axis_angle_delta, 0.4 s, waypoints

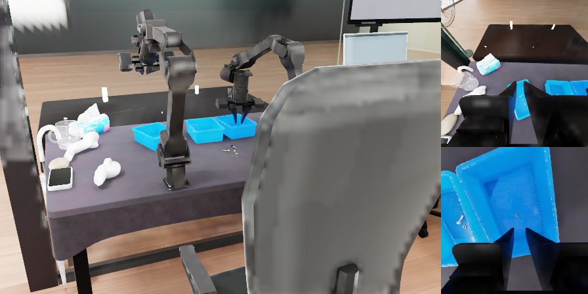R 352 -138 58, 5 2 -100, -23 -97 -3, 20. L 354 230 278, 77 0 -64, -1 -100 -1, 12. Camera -1027 516 521, 86 -36 -35, -38 -92 0

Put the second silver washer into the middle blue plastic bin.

right position: -2.7 -0.3 3.7; rotation: 0.24 -0.97 0.01 3.9
left position: 0.0 0.0 0.0; gripper: 1.2
